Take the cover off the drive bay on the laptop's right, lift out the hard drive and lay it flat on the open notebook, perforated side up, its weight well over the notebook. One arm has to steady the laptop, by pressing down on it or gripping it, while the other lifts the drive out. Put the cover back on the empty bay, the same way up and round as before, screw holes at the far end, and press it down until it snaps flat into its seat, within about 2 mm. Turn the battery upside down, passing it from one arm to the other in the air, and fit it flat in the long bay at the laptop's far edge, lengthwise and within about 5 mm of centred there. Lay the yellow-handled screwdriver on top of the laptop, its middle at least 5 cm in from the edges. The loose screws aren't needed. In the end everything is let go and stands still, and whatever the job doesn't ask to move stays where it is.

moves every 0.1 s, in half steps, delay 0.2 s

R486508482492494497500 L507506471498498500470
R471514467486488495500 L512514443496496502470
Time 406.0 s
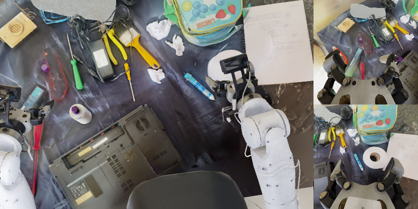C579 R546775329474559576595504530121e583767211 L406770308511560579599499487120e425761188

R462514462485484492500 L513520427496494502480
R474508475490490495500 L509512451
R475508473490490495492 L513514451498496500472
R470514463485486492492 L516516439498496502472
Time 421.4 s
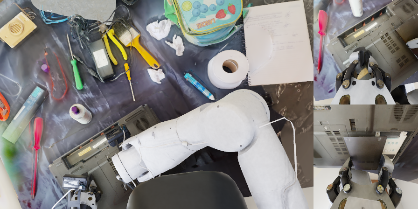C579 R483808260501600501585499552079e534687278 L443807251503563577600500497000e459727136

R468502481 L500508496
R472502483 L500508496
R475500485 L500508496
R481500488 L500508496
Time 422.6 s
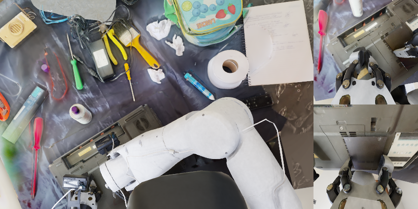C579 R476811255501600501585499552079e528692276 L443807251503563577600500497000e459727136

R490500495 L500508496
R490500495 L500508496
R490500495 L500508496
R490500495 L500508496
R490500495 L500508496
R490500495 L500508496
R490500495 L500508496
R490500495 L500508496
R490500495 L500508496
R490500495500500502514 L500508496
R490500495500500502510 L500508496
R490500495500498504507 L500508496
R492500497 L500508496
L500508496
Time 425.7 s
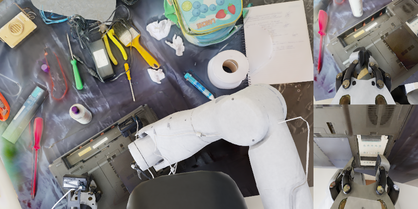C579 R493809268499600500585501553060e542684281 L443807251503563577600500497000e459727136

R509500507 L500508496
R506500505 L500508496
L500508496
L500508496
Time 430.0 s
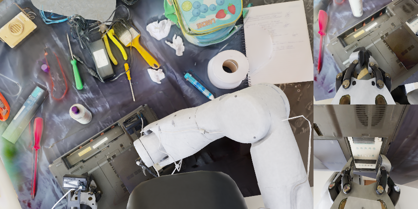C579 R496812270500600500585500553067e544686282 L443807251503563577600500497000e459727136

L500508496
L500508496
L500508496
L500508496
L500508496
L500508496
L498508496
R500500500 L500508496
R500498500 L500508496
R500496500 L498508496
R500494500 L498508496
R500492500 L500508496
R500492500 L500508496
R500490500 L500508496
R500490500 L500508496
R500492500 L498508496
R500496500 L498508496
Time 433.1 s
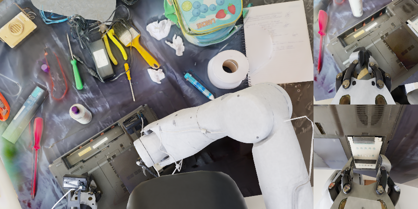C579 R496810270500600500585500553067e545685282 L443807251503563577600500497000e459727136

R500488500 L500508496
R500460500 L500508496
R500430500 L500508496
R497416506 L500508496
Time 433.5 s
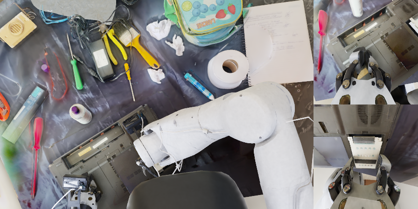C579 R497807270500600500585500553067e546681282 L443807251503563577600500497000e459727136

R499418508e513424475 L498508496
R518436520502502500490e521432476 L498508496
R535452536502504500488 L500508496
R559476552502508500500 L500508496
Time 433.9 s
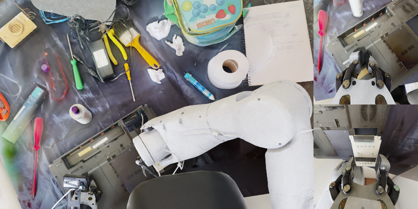C579 R498790271500600500585500553052e551669279 L443807251503563577600500497000e459727136

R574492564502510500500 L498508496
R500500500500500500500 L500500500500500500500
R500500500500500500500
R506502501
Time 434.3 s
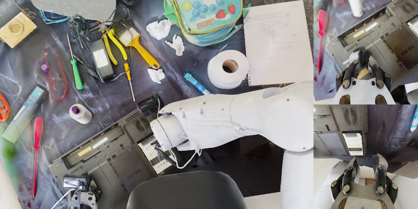C579 R507787279500600500587500549051e558663277 L443807251503563577600500497000e459727136

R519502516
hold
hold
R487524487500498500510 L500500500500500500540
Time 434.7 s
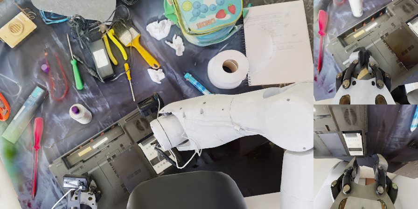C579 R507787279500600500587500549051e558664278 L443807251503563577600500497000e459727136

R473546471500496500510 L500500500500500500540
R474552463498494500506 L498502500500500500540
R473550467498494500511 L496504498498500500526
R475546471500496500511 L496504498498500502514
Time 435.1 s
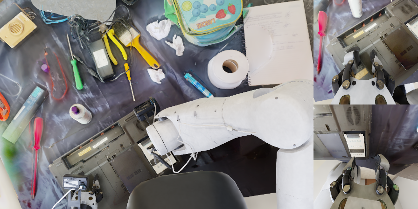C579 R503794275499600500586500551060e554668279 L443806252503563578600499496041e459727136

R479540474500498500507 L494504497498500502506
R482532476 L496504498
R489520487498498500500 L496502498
R493518489 L496506498
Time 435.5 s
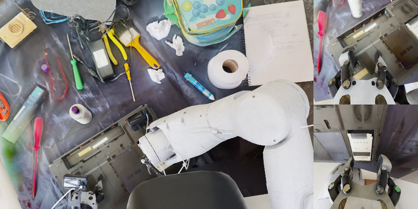C579 R499801271499600500585501552070e548675281 L443806252503563577600500496054e459727136

R492520495 L496508498
R495520491 L496508498
R497518494 L498510496
R498514496 L499510494
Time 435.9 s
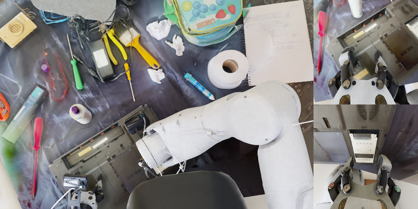C579 R497805269499600500585501553070e546679281 L443806252503563578600500496055e459727136

R498512498 L499510494
R498514500 L499510494
R500516500 L499510494
R500512500 L499510494
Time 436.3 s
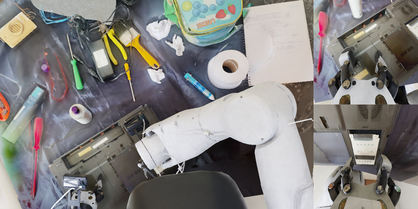C579 R497807268499600499585501553070e545680281 L443806252503563578600500496055e459728136

R500506498 L499510494
R498504500 L499510494
L499510494
L499510494
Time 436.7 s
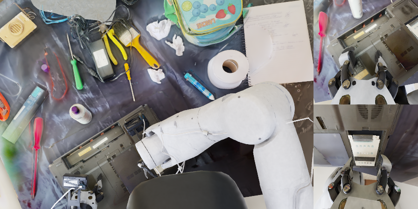C579 R497808268499600500585501553070e544682282 L443806252503563578600500496055e459728136

L499510494
L499510494
L499510494
L499510494
L499510494
L499510492
L499510492
L499510494
L499510494
R500502500500498500505 L499510492
R498506500500498500505 L499510492
R498508500500500498505 L499510494
R498508500 L499510494
R500508500 L499510492
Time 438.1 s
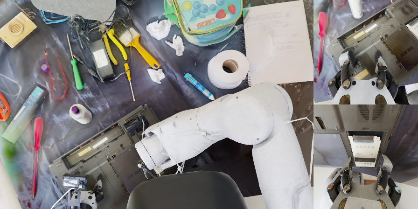C579 R497809268499600500584501554074e544683282 L443806252503563578600500496055e459728136

R502508500 L499510492
R502508500 L499510494
R500508500e508514505 L499510494
R500506500e508512505 L499510492
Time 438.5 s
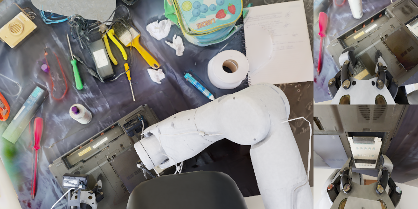C579 R497811268500600500585500553076e543684282 L443806252503563578600500496055e459728136

L499510492
L499510494
L499510494
L499510492
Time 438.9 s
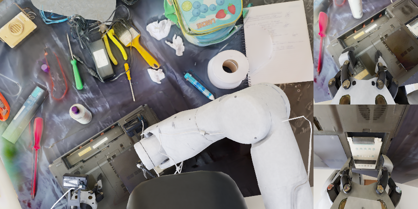C579 R497811268500600500584500554076e544685282 L443806252503563578600500496055e459728136

L499510492
L499510494
L499510494
L499510492
L499510492
L499510494
L499510494
L499510492
R500504500 L499510492
R500504502 L499510494
R502504502500500502492 L499510494
R502506502502500502492 L499510492
R504506502502500500485 L499510492
R506506505502500498488 L501510494
R504502504502500498482 L499510494
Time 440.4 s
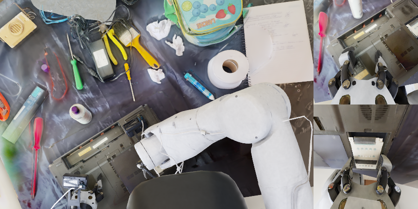C579 R497811268499600499584501554069e544685282 L443806252503563578600500496055e459728136

R504502500500500498483 L499510492
R506502497500500498483 L499510492
R504502498500500500483 L499510492
R504502498 L499510492
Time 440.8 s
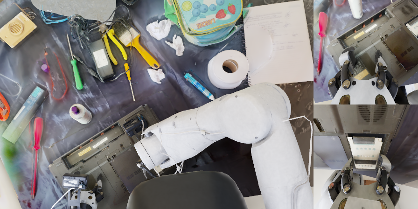C579 R496811269499600500585501553068e544685282 L443806252503563578600500496055e459728136

R504502498 L499510494
R504502498 L499510494
R504502498 L499510492
R504502500 L499510492
R504502500 L499510492
R504502500 L499510492
R504502500 L499510492
R504502500 L499510494
R504502500 L499510494
R504502500 L499510492
R504502500 L499510492
R504502500 L499510492
R504498500 L499510492
R502494500 L501510494
R502492502 L499510492
R500490504 L499510492
R500490504 L499510494
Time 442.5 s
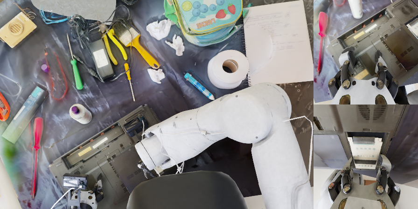C579 R497811268499600500584501554068e544685282 L443806252503563578600500496055e459728136

R498490502 L499510492
R498488502 L499510492
R498486502 L499510492
R500486504 L499510492
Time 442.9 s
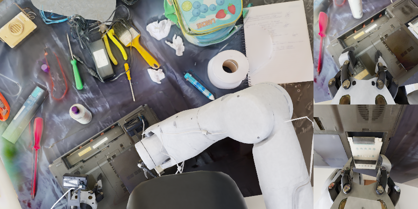C579 R497809268499600500584501554068e545683282 L443806252503563578600500496055e459728136

R500486502 L499510492
R500490502 L499510494
R498494502 L499510492
L499510492
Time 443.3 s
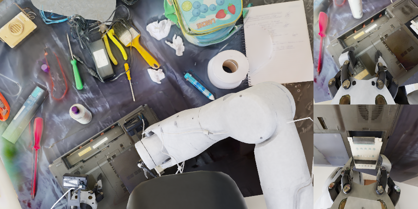C579 R497808269499600500584501554068e545682282 L443806252503563578600500496055e459728136

L499510492
L501510492
L499510494
L499510492
L501510492
L499510492
L499510492
L499510492
L499510492
L499510492
R508498503 L501510494
R515494508 L499510492
R531488515500504500490 L499510492
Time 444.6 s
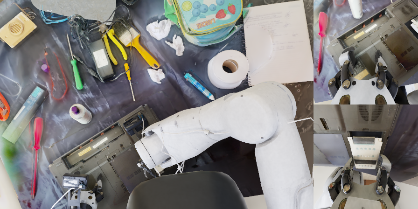C579 R497807269499600500584501553068e546681282 L443806252503563578600500496055e459728136

R542482522 L499510492
R557476530500506500490 L499510492
R569470535500508498490 L499510492
R580466542502510498490 L501510494
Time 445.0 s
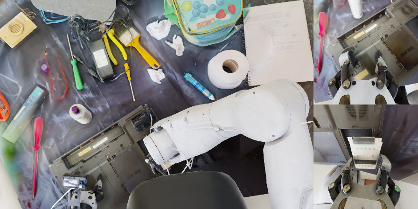C579 R505803273499600499586501551068e553676282 L443806252503563578600500496055e459728136

R584464545502508500490 L499510492
R588464547500510500490 L499510492
R588464547500510500490 L499510492
R587466551502510500490 L499510492
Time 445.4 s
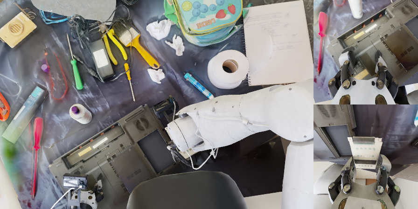C579 R522796281500600499589501546068e566668280 L443806252503563578600500496055e459728136

R587468551502510500490 L501510492
R587472555502510498490 L499510492
R587476557502510498490 L499510492
R586480563502512500490 L499510494
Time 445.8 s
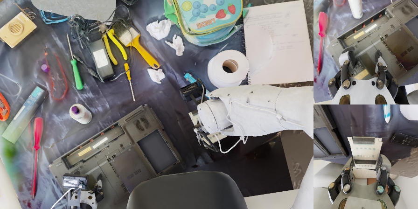C579 R537791289500600500591500541068e578661276 L443806252503563578600500496055e459728136

R586484565502512500490 L499510492
R586488569502510500490 L499480492
R584490569500510500490 L499450492
R583494571500512498490 L486438521506500505500
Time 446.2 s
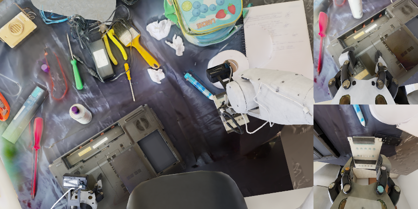C579 R556787302499600500594501534068e587658271 L443806251503564577600500496055e459727136

R583498571502510498490 L473444546511500509500
R581502570502510500490 L452466576513500513500
R582502568500510500490 L436478598516502518500
R583502571500510498490 L429488603514504518500
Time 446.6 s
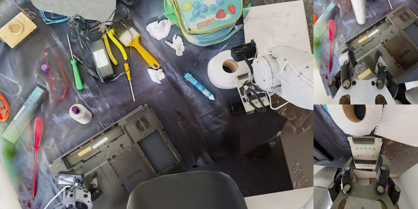C579 R570786315500600500596500529068e592660271 L439798256500563578600504497055e458728136

R583504571502510498490 L432492598507506515500
R575520572502510498490 L434496592497508510500
R569534573500510498490 L435498588489510507500
R551554571500508500490 L435500584480514504500
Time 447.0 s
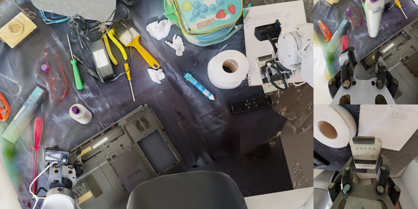C579 R588787331500600500598500521068e594670275 L424799275497561579599515493055e448746151

R539566568500508500490 L438502580474516501500
R529570555498506498490 L436502580472516499500
R519566550 L436504580470516499500
R511556533500502498490 L433504582470516499500
